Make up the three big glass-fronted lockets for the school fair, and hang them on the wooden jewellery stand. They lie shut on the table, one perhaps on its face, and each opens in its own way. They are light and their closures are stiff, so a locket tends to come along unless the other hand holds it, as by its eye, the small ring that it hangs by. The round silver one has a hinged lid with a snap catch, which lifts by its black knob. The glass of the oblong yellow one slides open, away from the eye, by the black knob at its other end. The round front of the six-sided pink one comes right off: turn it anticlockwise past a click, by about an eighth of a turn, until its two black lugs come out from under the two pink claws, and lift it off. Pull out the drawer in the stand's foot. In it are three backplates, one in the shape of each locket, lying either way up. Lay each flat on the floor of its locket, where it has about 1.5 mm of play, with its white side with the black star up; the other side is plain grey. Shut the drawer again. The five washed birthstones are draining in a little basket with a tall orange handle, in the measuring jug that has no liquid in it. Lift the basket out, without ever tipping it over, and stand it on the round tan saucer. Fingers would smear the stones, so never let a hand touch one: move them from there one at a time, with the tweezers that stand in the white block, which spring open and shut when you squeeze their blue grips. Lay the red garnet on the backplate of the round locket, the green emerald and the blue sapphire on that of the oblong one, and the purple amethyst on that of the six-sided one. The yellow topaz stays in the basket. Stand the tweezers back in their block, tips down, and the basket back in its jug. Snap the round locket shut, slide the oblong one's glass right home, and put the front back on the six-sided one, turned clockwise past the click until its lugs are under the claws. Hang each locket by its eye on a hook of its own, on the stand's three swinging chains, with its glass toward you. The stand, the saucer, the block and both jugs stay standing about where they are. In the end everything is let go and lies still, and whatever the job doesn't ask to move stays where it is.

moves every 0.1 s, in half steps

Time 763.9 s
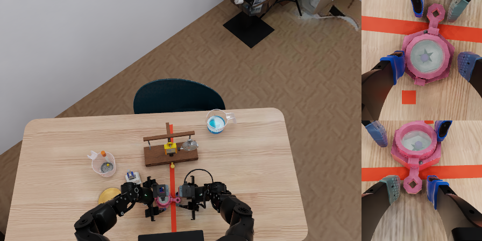C564 R494822320421561499500501600034e546753288 L483819318555583509513502401065e432747280

hold
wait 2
R512476499 L494474500
R522452498 L486450499
R548454482 L488462501501502510500
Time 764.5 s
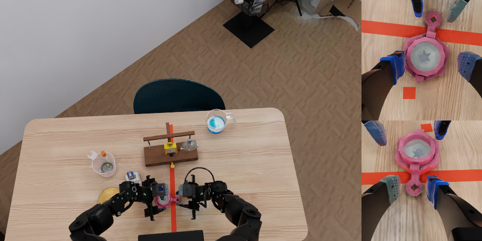C564 R495816319420560500500501600034e552752286 L482814318554584508513501401065e429745279

R567474465 L492486503500504520500
R574488452 L506494504500506522500
R549494470 L511492507501506512500
R547492470 L513492507501506512500
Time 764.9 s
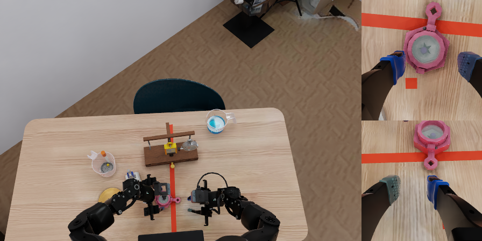C564 R506813313421561500500501600034e564747280 L481813318543590507511502401065e429745280

R551484464 L508496505500506520500
R566484453 L514494503502508522500
R549492470 L516492505503506512500
R545492470 L514492505501506510505
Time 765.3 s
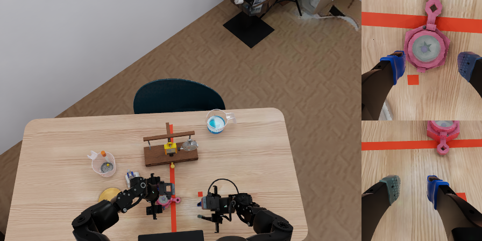C564 R515810306421561500501501600034e571743275 L482813318531595506508503400066e431745282

R541488467 L508496505501506516505
R547490464 L512494505501506516500
R543494467 L514494505501506512500
R532496475 L510494505501506508500
